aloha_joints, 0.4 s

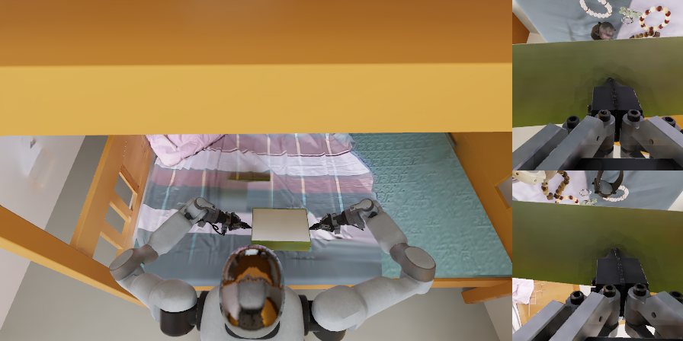R joints 4 27 -65 68 -125 -13 73, 424 -253 156, -10 83 -56, -98 2 20, 0. L joints 25 -42 26 -89 147 -19 -60, 417 40 151, -5 -84 -54, 97 8 -21, 0. Camera -95 -12 1428, 55 3 -83, 5 -100 0
[0.435, -0.738, 0.451, -1.552, 2.562, -0.328, -1.049, 0.00, 0.069, 0.466, -1.133, 1.187, -2.190, -0.220, 1.280, 0.00]

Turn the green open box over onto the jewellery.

[0.376, -0.775, 0.573, -1.671, 2.663, -0.378, -0.827, 0.00, 0.092, 0.415, -1.139, 1.268, -2.368, -0.279, 1.119, 0.00]
